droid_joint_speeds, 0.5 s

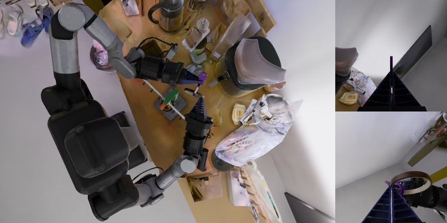R joints -21 -20 4 -111 -117 34 -21, 455 -27 455, 56 74 36, -55 66 -51, 4. L joints 52 139 53 -134 -46 52 -103, 469 35 524, 74 -64 20, -59 -48 64, 5. Camera 281 -58 1347, 3 5 -100, 90 -44 1

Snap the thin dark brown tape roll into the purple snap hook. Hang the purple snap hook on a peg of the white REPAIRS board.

[0.02, 0.00, 0.01, -0.02, 0.02, -0.03, 0.01, 0.76, 0.00, 0.00, 0.00, 0.00, 0.00, 0.00, 0.00, 1.00]
